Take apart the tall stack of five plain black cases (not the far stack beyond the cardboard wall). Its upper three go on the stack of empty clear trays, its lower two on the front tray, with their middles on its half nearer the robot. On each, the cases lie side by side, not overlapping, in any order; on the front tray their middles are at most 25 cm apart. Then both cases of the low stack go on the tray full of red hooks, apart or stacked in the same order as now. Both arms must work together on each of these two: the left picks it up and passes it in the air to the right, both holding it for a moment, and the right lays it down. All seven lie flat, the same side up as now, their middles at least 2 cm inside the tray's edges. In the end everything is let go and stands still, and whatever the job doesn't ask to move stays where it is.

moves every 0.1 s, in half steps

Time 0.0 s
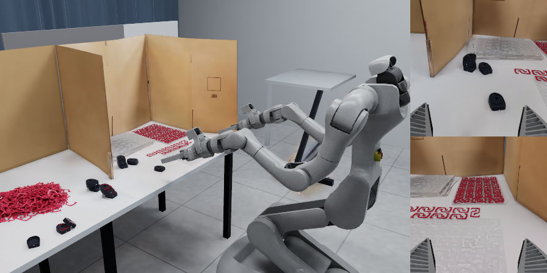C520 R528670750426543551558503581119e649650650 L462671657427543553558499581119e584651557 E500527

R508500494 L508500494 B505500497 E499498
R516500488 L516500488 B510500499
R521504485 L523504484 B515500500
R523504484 L523506484 B519500500
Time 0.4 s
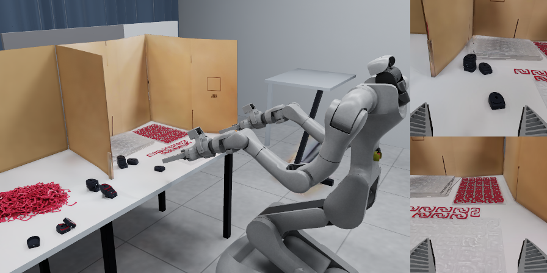C520 R529669749426543551558503581119e650651649 L463670656426542553558499582119e586652556 E500527

R523504484 L524506485 B521500500
R523504484 L524504485 B522500500
R523506484 L524504485 B523500500
R523506484 L524506485 B523500500
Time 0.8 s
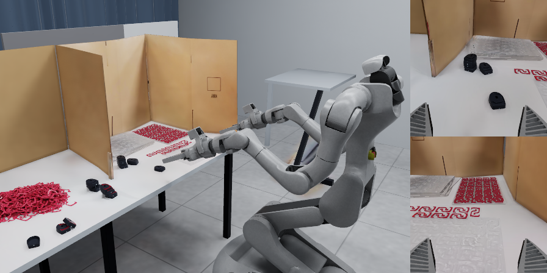C520 R530669749426543551558503581119e650653650 L463670656426542553558499582119e585654557 E500527

R523506484 L524506485 B523500500
R522504482 L526506484 B523500500
R522504482 L527506486 B523500500
R523504484 L525506487 B523500500
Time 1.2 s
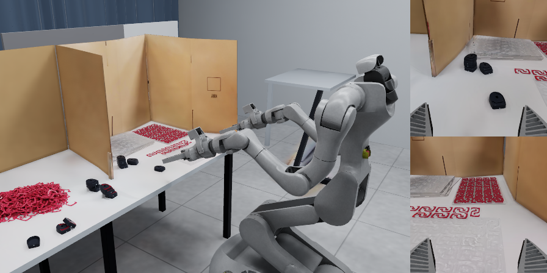C520 R530669749426543551558503581119e649655650 L463670656426542553558499582119e585656557 E500527

R523506484 L525506487 B523500500
R523506484 L524504485 B523500500
R522504482 L524506485 B523500500
R522504482 L525506487 B523500500
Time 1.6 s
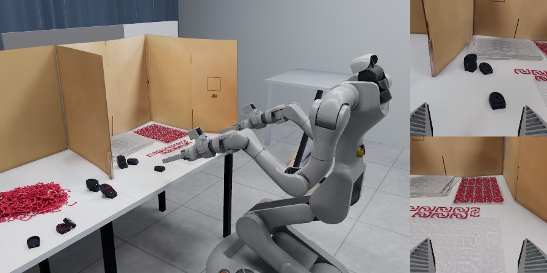C520 R530669749426543551558503581119e649656651 L463670656426542553558499582119e584657557 E500527

R522504482 L525506487 B523500500
R523506484 L525504487 B523500500
R521504485 L526504484 B523500500
R522504482 L526504484 B523500500
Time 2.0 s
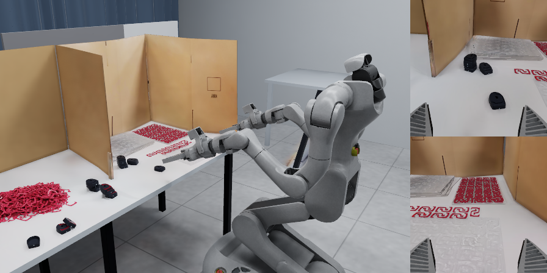C520 R530669749426543551558503581119e648657651 L463670656426542553558499582119e584658558 E500527

R522504482 L524506485 B523500500
R522506482 L524506485 B523500500
R522506482 L524506485 B523500500
R522504482 L524504485 B523500500
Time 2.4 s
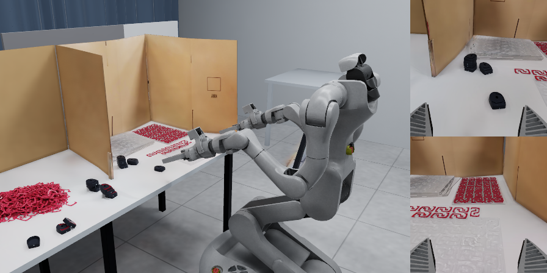C520 R530669749426543551558503581119e648658651 L463670656426542553558499582119e583659558 E500527

R522504482 L525504487 B523500500
R522504482 L527504486 B523500500
R522504482 L526506484 B523500500
R522504482 L524506485 B523500500
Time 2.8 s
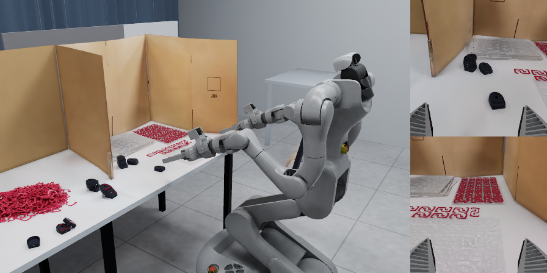C520 R530669749426543551558503581119e647659651 L463670656426542553558499582119e583659558 E500527

R522504482 L524506485 B523500500
R522506482 L524504485 B523500500
R522506482 L526504484 B523500500
R522504482 L526504484 B523500500
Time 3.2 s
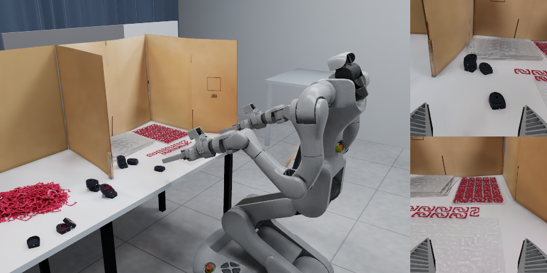C520 R530669749426543552558503581119e647659652 L463670656426542553558499582119e583659558 E500527

R522504482 L524506485 B523500500
R522504482 L524506485 B523500500
R522504482 L524504485 B523500500
R522504482 L525504487 B523500500
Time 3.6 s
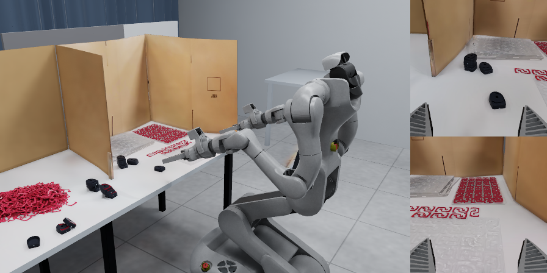C520 R530669749426543552558503581119e647659652 L463670656426542553558499582119e583659558 E500527

R522504482 L525504487 B523500500
R520504480 L524502485 B523500500
R520504480 L524500485 B523500500
R520504483 L524502485 B523500500
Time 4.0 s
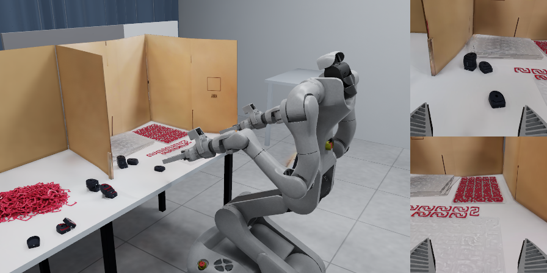C520 R530669749426543551558503581119e647659651 L463671656427543553558499582119e583659558 E500527

R520502483 L522502486 B523500500
R519500482 L522500486 B523500500
R519500482 L522500486 B524500500
R519500482 L524500485 B524500500
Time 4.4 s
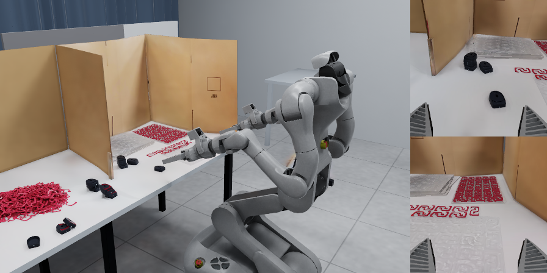C520 R530670749426543551558503581119e647658651 L463671656426543553558499582119e583658558 E500527

R519500482 L524500485 B524500500
R519500482 L522500486 B523500500
R520500480 L522500486 B523500500
R520500480 L522500486 B523500500
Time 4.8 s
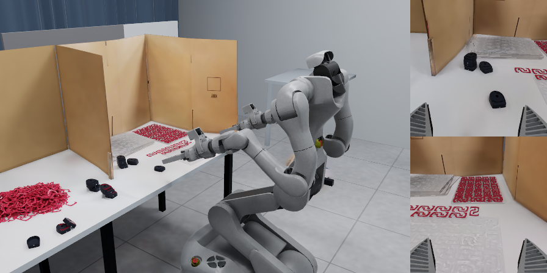C520 R530669750426543552558503581119e648657651 L463671656426543553558499582119e584657558 E500527

R519500482 L524500485 B523500500
R519500482 L525500487 B523500500
R519500482 L525500487 B523500500
R519500482 L522500486 B523500500
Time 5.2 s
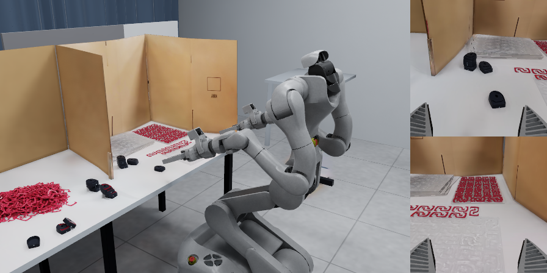C520 R530669750426543552558503581119e648656651 L463671656427543553558499582119e585655558 E500527

R519500482 L522500486 B523500500
R519500482 L522500486 B523500500
R520502480 L524500485 B523500499
R520500480 L524500485 B523500500
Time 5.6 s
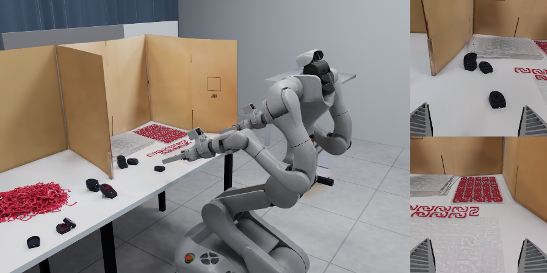C520 R530669750426543552558503581119e649654650 L463671656426543553558499582119e585653557 E500527

R519500482 L522500486 B523500500
R518500480 L522500486 B523500500
R519500482 L524500485 B523500500
R520502480 L524500485 B523500500
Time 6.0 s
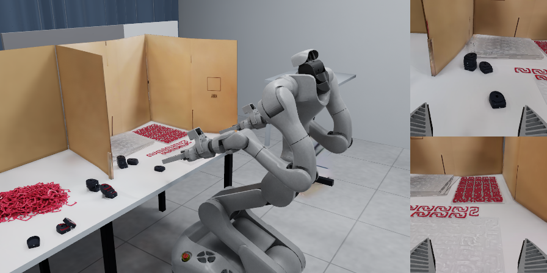C520 R529669750426543552558503581119e650651650 L463671656426543553558499582119e586650556 E500527

R519500482 L524500485 B523500500
R519500482 L523500488 B523500500
R519500482 L523500488 B523500500
R520502480 L522500486 B523500500
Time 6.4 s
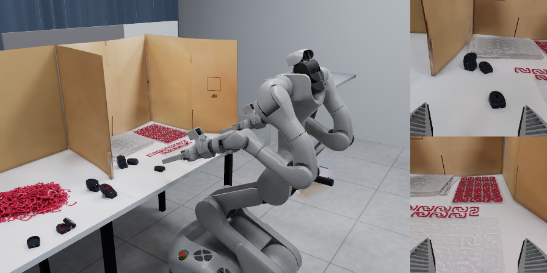C520 R529669750426543552558503581119e651648649 L463671656426543553558499582119e587647556 E500527

R520502480 L524500485 B523500500
R519500482 L524500485 B523500500
R519500482 L524500485 B523500500
R520500480 L524500485 B523500500
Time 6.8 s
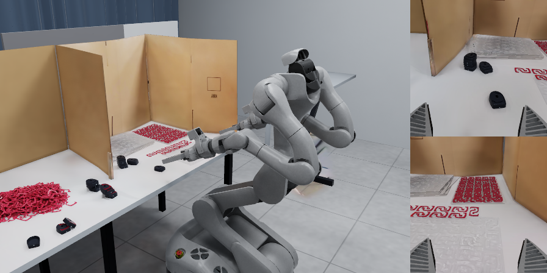C520 R529669750426543552558503581119e652644648 L463671656426543553558499582119e588643555 E500527

R520500480 L524502485 B523500500
R520500480 L522502486 B523500500
R519500482 L522500486 B523500500
R518502480 L524498485 B523500500
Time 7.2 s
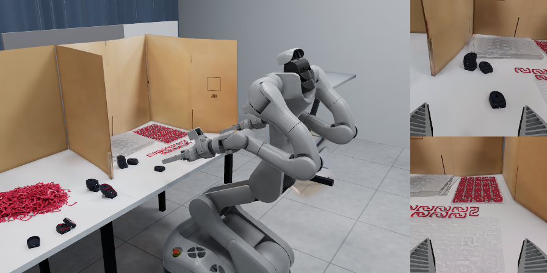C520 R529669750426543552558503581119e653639647 L463671656426543553558499582119e589637555 E500527

R518500480 L524500485 B523500500
R520500480 L524500485 B523500500
R522500482 L524500485 B523500500
R522502482 L524500485 B523500500
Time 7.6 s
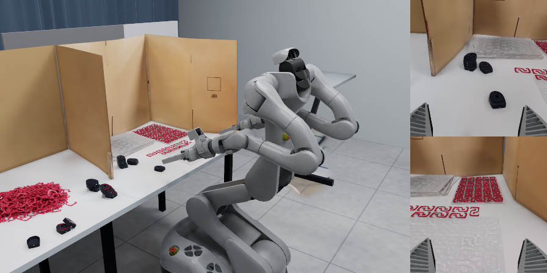C520 R529669750426543552558503581119e654633647 L463671656426543553558499582119e589632554 E500527

R519500482 L522500486 B523500500
R520500483 L522500486 B523500500
R512500489 L516500491 B518500500
R505502494 L508500497 B513500500
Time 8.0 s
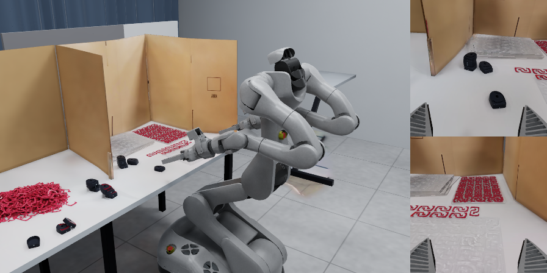C520 R529670750426543551558503581119e653628647 L462671656427543553558499582119e589627555 E500527

B508500500
B505500500
hold
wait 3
L483502510499502498495
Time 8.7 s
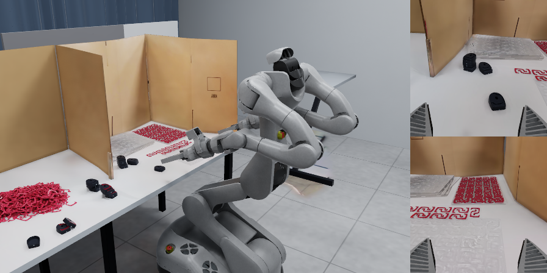C520 R528670750426543551558503581119e652628648 L461671657427543553558499581117e586629556 E500527

L462506520498506497495
L424508542495510496493
L398510556494514495493
L379508568493516493493
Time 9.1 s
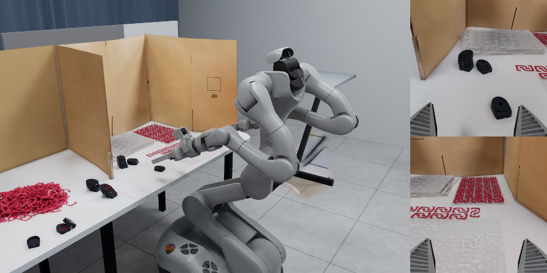C520 R528670750426543551558503581119e652628648 L448676665434550556564499577106e566645564 E500527

L371504571491516494493
L369502572492516496493
L369502567492516496493
L368506563491516494493
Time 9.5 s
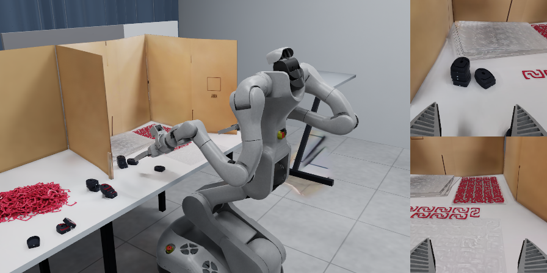C520 R528670750426543551558503581119e652628648 L425680679444557561573499568095e528653575 E500527

L368506560488516494493
L380504556491514494493
L388500546492510496493
L422494532494506499493
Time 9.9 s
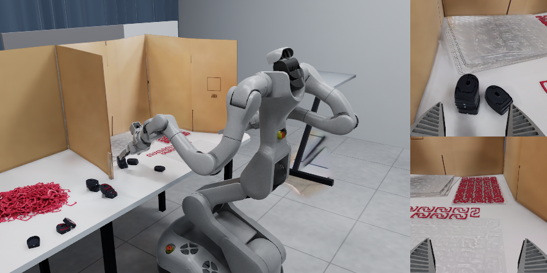C520 R528670751426543551558503581119e652628648 L404683689453563562579499561083e501646582 E500527

L450490516497504500493
L473494510500504500493
L477496506498502501493
L488498504498500501493
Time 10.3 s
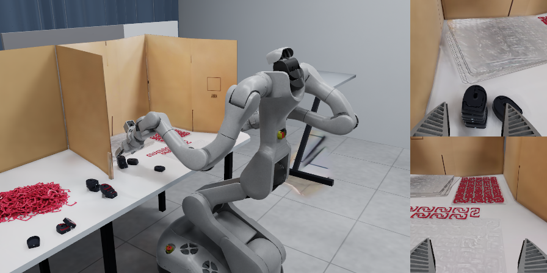C520 R528670751426543551558503581119e652628648 L399682691455564562581499559072e495642584 E500527

L494498502500500500493
L496500498500500500493e494492495
L496498498500500500493
L492500496498498501493
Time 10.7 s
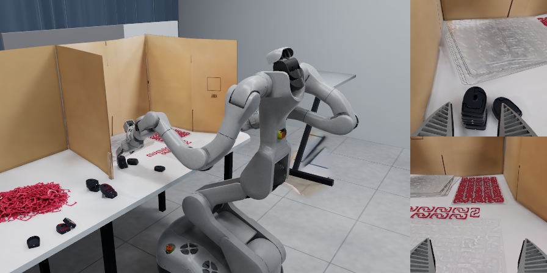C520 R528670751426543551558503581119e652628648 L399682692455564563581499559060e494641584 E500527

L496500498498498501494
hold
hold
hold
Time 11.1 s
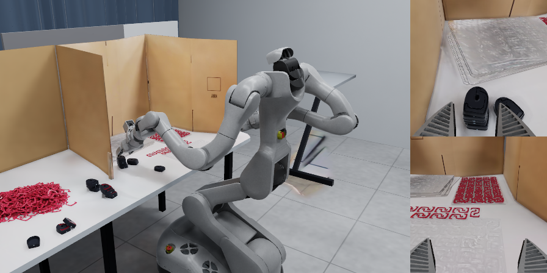C520 R528670751426543551558503581119e652628648 L398682691454564562580500560056e494642584 E500527

hold
hold
hold
L494512512
L486522522
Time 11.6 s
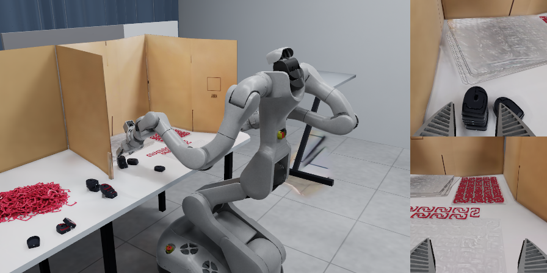C520 R528670751426543551558503581119e652628648 L398684693455564562580500559056e493641585 E500527

L479526525
L474524526
L478520524
L481516518500502500500
